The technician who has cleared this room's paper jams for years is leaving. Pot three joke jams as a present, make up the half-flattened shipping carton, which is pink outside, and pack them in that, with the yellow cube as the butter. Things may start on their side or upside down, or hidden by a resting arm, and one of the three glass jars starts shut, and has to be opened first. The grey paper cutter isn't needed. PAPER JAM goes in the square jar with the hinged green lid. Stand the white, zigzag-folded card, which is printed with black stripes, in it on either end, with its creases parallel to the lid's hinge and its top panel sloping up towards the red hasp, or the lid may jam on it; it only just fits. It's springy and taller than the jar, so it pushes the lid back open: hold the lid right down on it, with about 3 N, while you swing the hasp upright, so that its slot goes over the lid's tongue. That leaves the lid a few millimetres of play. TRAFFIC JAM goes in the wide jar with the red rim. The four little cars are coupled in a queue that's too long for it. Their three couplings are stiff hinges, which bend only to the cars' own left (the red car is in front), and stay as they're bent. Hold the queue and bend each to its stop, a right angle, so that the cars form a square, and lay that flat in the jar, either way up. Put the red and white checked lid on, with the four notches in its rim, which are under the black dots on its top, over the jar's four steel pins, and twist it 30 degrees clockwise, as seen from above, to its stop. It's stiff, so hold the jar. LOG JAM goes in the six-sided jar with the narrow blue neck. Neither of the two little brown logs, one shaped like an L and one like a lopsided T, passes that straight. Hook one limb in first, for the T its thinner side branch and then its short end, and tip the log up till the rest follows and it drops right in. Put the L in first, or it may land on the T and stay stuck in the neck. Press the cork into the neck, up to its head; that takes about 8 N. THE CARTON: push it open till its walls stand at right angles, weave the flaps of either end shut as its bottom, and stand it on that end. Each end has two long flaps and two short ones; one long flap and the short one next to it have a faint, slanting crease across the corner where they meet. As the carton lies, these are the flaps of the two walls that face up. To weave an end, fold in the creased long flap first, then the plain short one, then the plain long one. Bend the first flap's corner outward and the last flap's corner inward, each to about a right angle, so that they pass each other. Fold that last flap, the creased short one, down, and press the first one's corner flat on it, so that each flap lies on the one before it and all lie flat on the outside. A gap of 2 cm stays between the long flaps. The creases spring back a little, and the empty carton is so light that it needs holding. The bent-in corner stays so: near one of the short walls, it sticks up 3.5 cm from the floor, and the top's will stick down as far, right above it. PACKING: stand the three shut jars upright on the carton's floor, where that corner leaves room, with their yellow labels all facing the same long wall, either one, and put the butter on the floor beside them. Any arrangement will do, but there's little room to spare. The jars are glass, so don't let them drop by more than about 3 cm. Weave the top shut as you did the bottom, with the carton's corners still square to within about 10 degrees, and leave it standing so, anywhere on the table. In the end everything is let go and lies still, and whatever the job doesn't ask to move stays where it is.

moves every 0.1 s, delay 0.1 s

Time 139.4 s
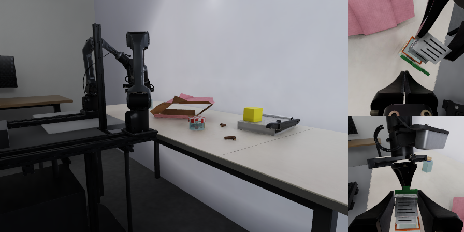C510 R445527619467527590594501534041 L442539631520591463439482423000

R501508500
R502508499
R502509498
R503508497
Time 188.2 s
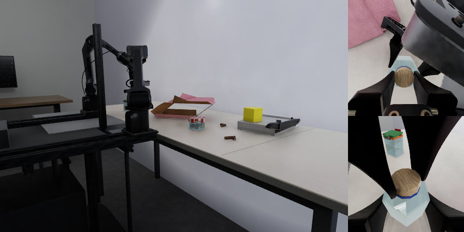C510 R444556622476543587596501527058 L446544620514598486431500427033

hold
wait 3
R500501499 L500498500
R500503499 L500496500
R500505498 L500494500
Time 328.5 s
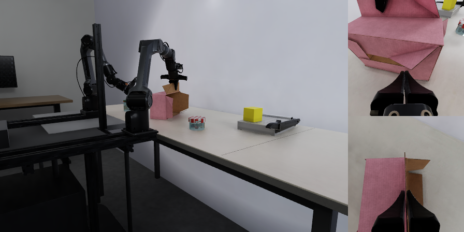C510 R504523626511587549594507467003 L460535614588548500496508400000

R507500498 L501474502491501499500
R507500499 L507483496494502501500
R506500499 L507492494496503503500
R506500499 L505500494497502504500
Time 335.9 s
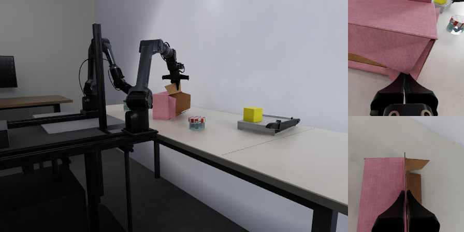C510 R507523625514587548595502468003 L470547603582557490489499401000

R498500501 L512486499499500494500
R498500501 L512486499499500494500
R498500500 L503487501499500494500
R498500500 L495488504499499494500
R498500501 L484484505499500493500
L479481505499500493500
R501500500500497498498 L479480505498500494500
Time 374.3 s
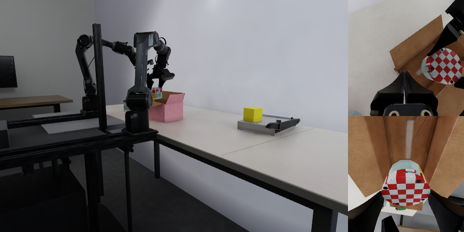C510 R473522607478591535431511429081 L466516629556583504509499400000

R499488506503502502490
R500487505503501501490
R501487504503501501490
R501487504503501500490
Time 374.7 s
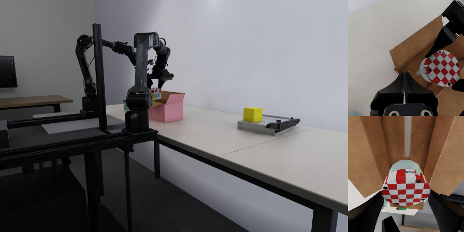C510 R472522608477591535430510429081 L466516629556583504509499400000

R501487504503501500490
R501487504503501500490
R501487504503501500490
R501487504503500500490
R501487504
R502487504503500500490
R502487504503500500490
R502487504503500500490
R501487506504501500490
R501486508504501501490
R501494508503501501490
R500501508501501501490
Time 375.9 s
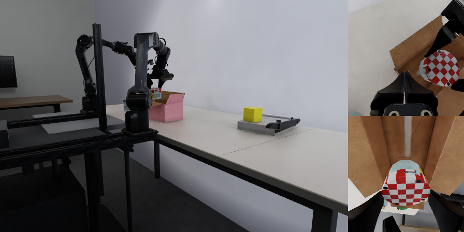C510 R472522609477591535430510430081 L466516629556583504509499400000

R499513506498500501490
R498523504497500500490
R498522505497500500490
R499518506498501500490
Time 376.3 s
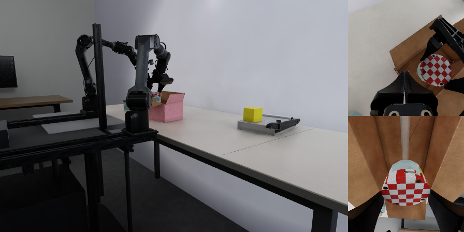C510 R470531608476592529430504429081 L466516629556583504509499400000

R500512508499501499490
R500510510500501499490
R499510511499501499490
R498509513
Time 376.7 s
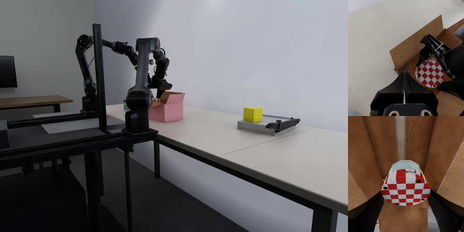C510 R469539609475594525430500429081 L466516629556583504509499400000

R498507514501501499490
R497506515501501499490
R498505515
R498504514503501499490
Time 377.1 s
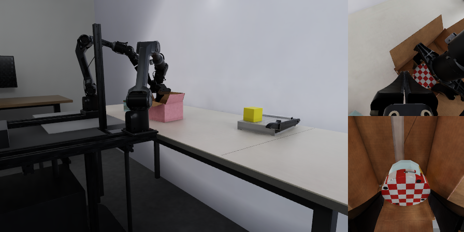C510 R466546611475595521430498429081 L466516629556583504509499400000

R500499512504501499490
R501497511504501500490
R502497510504501500490
R501497510503501500490
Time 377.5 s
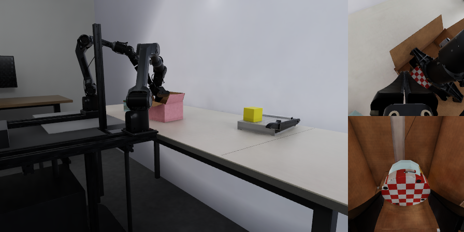C510 R465549613476595522430499428081 L466516629556583504509499400000

R500498509503501500490
R499497509503501500490
R500498509503501500490
R500500508
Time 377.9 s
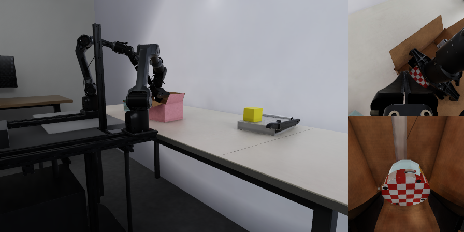C510 R465550614476594523430500429081 L466516629556583504509499400000

R500500508
R500500507
R501500506
R501499506
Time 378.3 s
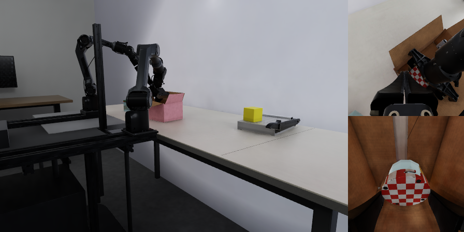C510 R465550615476594524430500429081 L466516629556583504509499400000

R501499506
R501500506
R501500506
R501499506
R501499506
R501499506
R501500506
R501500506
R501499505
R501499504
R501499504
R501500504
R501500504
R501499505
R501499504
R501500504
R501499504
R501499504
R501499504501500500514
R501500504501500500511
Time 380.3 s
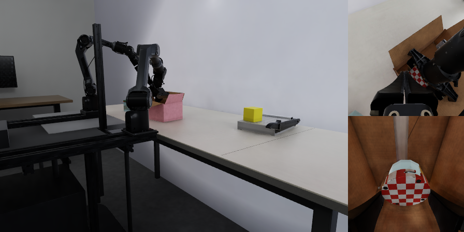C510 R465550615476594524430500429082 L466516629556583504509499400000

R501500504501500500508
R501497503
R501495503
R501494503
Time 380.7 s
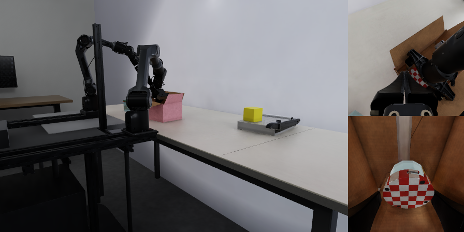C510 R465551615477594524429501429090 L466516629556583504509499400000

R501495502
R500496502
R500496501
R501495501
R501495501
R501495501
R500495502
R500496501
R501496501
R501496501
R501496501
R501495501
R501495501
R500489501
R500482501
R503473497502500500500
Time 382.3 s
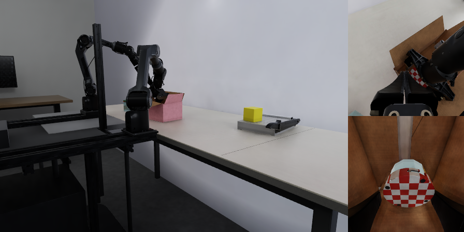C510 R465550616476594524430501429090 L466516629556583504509499400000

R507466493
R512459488504500500500
R518457482504501500500
R520453481506501499500
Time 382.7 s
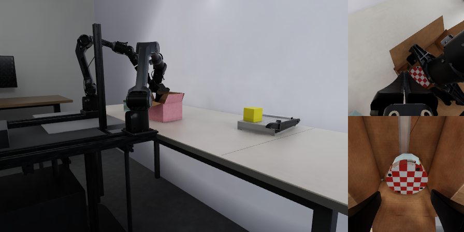C510 R467540614476593528429503429090 L466516629556583504509499400000

R516449482507500499500
R520456480507496497500
R526465475507493494500
R526477476505492493500
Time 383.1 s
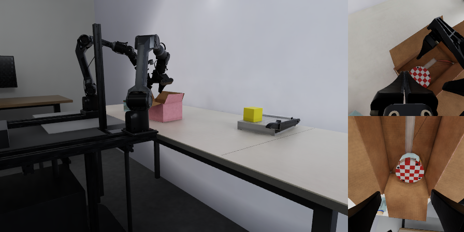C510 R473526609478591535432512428090 L466516629556583504509499400000

R528482475505492492500
R531483473505491490500
R535482470505490489500
R527485478504493491500
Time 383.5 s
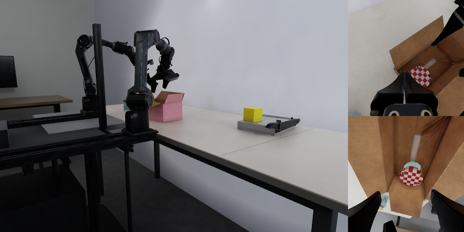C510 R482521601482590539440521423090 L466516629556583504509499400000

R528487478503493491500
R531488475503492490500
R536488470503491488500
R528490476502493491500
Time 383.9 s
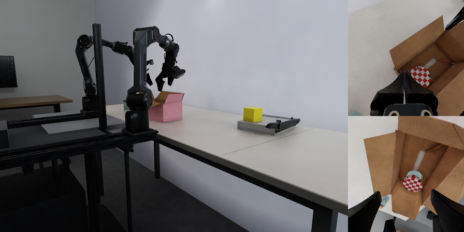C510 R491518595488590542448530420090 L466516629556583504509499400000

R528491476501494491500
R531492474501493490500
R536491469501492488500
R528492476501494490500
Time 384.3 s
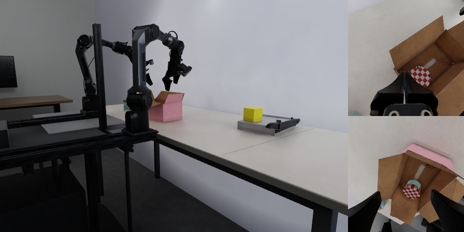C510 R501516588493590543457536417090 L466516629556583504509499400000

R528494476500494491500
R530495473499494490500
R536495469498493489500
R527495476498494491500
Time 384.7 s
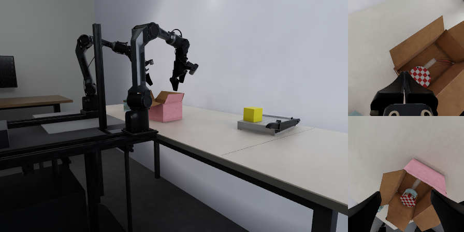C510 R511516581499590543466540415090 L466516629556583504509499400000

R528497476498494491500
R531498474497493491500
R536498470497492490500
R527498476497494492500
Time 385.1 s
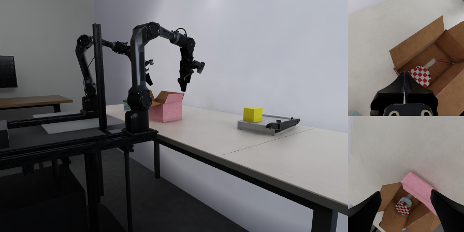C510 R520516574504591541476541412090 L466516629556583504509499400000

R528500476496493492500
R531502475496493492500
R537503471495492491500
R529501478496494493500
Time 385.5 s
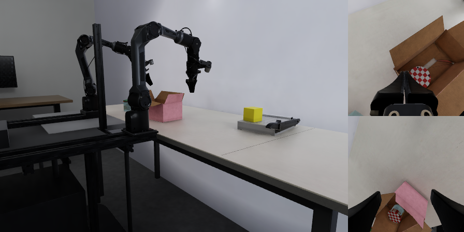C510 R529518567507592539485540409090 L466516629556583504509499400000

R530501479496493493500
R533502477495492492500
R538504473494490491500
R529502478495492493500
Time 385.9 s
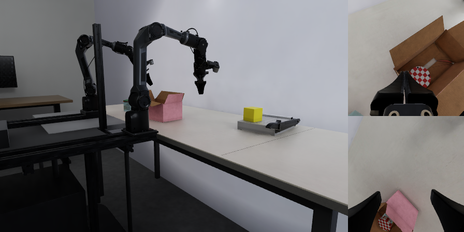C510 R539520560510593536496536407090 L466516629556583504509499400000

R530502478495492493500
R533503476495491493500
R538504472494490492500
R530502477495492494500
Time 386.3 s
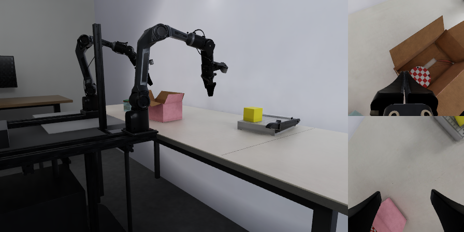C510 R549522554513594533507532405090 L466516629556583504509499400000

R530502478495491494500
R533502476495490493500
R537503472494489492500
R528502477495492494500
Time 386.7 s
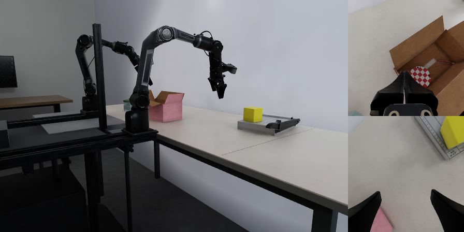C510 R558525548515594530518527406090 L466516629556583504509499400000

R528501477494491493500
R532501475494489493500
R538502471493487492500
R528500476495491493500
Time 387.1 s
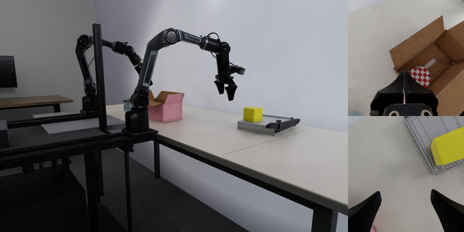C510 R568527541518595527531521407090 L466516629556583504509499400000

R527500476494491493500
R530499475494490493500
R535499473493489492500
R526498478495491493500
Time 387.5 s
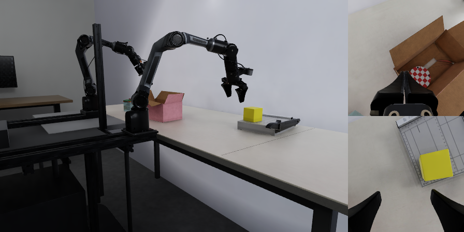C510 R577529535521595525542514410090 L466516629556583504509499400000

R520497480495492494500
R519496482496493494500
R519495483496494494500
R518495484496495495500
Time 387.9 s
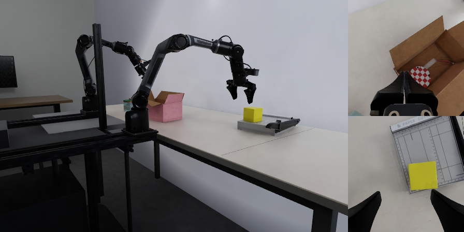C510 R583530531523595523550509414090 L466516629556583504509499400000

R516494486496496495500
R511494489497498496500
R509494489498498497500
R510494489498498497500
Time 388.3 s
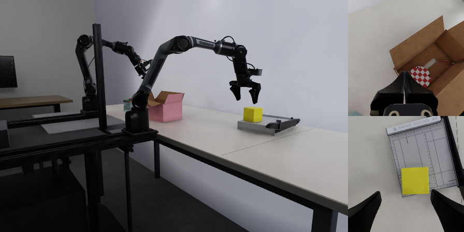C510 R586531529524595522554506416090 L466516629556583504509499400000

R511494488498498496500
R510494488498497496500
R509494488498498497500
R508493490498499497500
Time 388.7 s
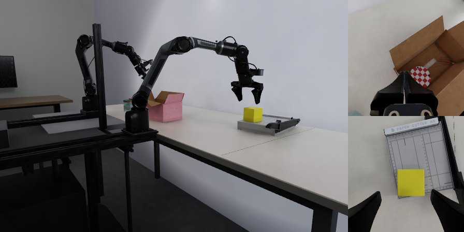C510 R588531527525594521556503417090 L466516629556583504509499400000

R506493492
R504494494
R503494494
R503494494
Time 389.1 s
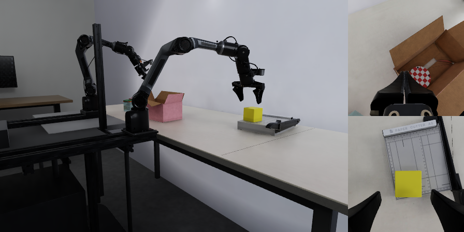C510 R589530526526594521556503418090 L466516629556583504509499400000

R503494494
R503494494
R503494494
R503494494
R502495494
R501496495
R500497498
R500497499
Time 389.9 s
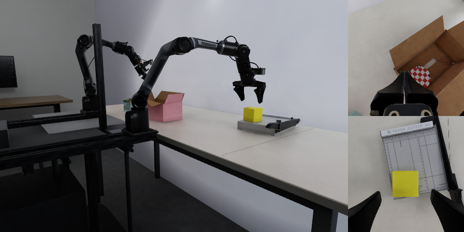C510 R590530525527594520556501417090 L466516629556583504509499400000

R499497499
R499498499
R499498499
R499498499
R499498499
R499498499
R499498499
R499498499
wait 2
R502506502
R504514504500499500500
R507522506
R508527507500498500500
R507529508
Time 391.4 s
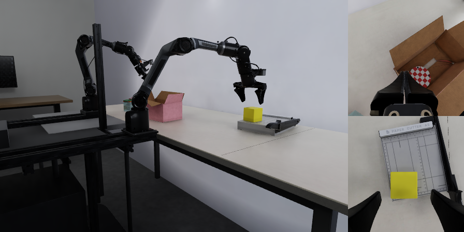C510 R591533525528594520557501418090 L466516629556583504509499400000

R505523508
R504519507
R504516508
R504515508
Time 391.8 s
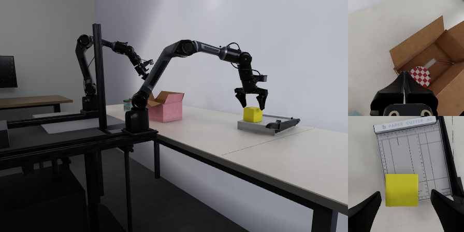C510 R593538525527594519557500418090 L466516629556583504509499400000

R504515508
R503515507
R503515507
R503514508
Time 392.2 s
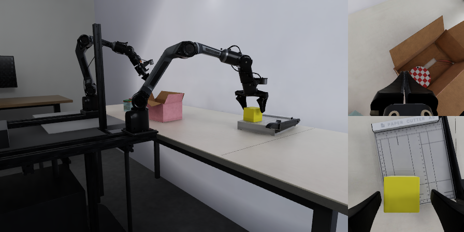C510 R593541526527594519558500418090 L466516629556583504509499400000

R502511507
R501509506
R501507506
R501507506
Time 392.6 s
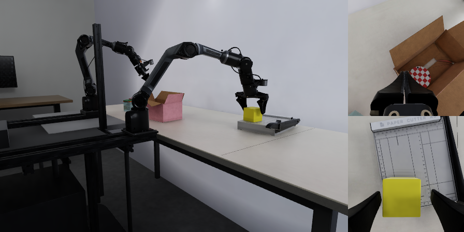C510 R594543526527594519558500418090 L466516629556583504509499400000

R500507506
R501506506
R501506506
R500506506
R501506506
R501506506
R500506506
R500506506
R501506506
R501506506
R501508509501498500500
R501510511
R501510511502498500500
R501509509
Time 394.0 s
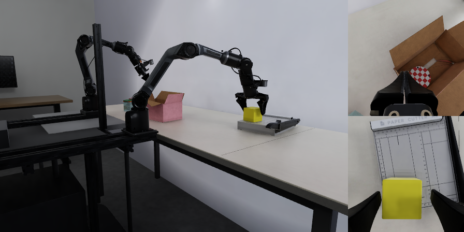C510 R594544527527594519559500419090 L466516629556583504509499400000

R500507508
R500504504
R499502501500501500500
R499502501500501500494
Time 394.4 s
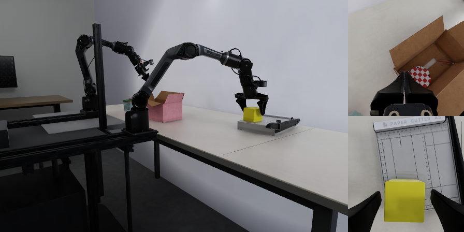C510 R594544528527594520560500420090 L466516629556583504509499400000

R500502501501501500494
R501501502501501500488
R501501502501501500488
R501501502501501500488
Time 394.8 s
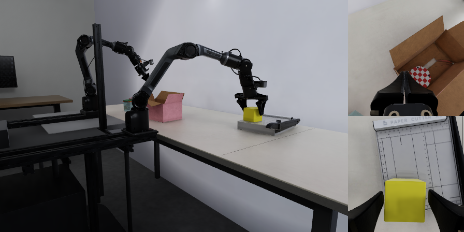C510 R594544528527594520560500420075 L466516629556583504509499400000

R501501502501501500488
R501501502501501500488
R501501502501501500488
R501501501501501500488
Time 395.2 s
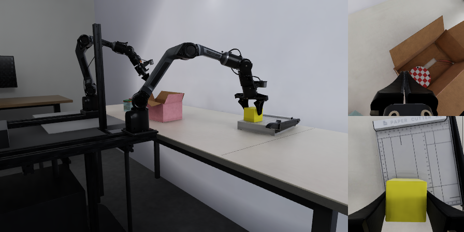C510 R594544528527594520560500420061 L466516629556583504509499400000

R501501501501501500494
R501501501500501500494
R501501501500501500494
R501501501501501500504
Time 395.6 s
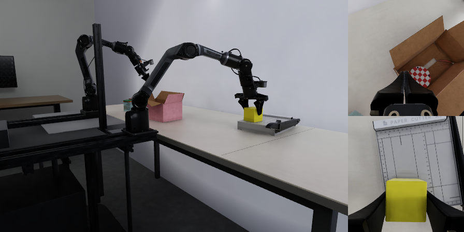C510 R594544528527594520559501420061 L466516629556583504509499400000

R501501502
hold
R498493503 L500494500501500498500
R495485505 L500487500501500496500
R484479512500502501500 L500481501501500494500
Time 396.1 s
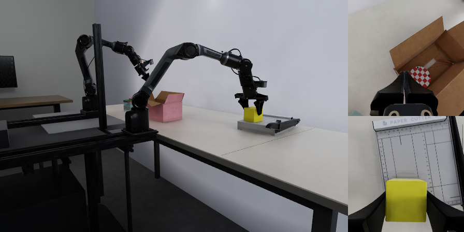C510 R593544528526594520559501419061 L466514629557582504509499400000

R475474519 L501479501501500494500
R473476522500502501500 L501481501501500494500
R470479523 L502483501501500495500
R468481523500502502500 L502485501501500496500
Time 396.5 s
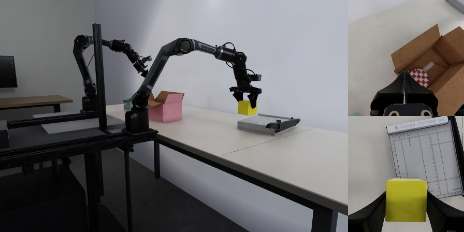C510 R585535534526594520557502418061 L466509629562579505509499400000

R466481523 L502486501501500496500
R475486516 L502489501501500497500
R475486516 L502493501
R472485518500501500500 L502495501
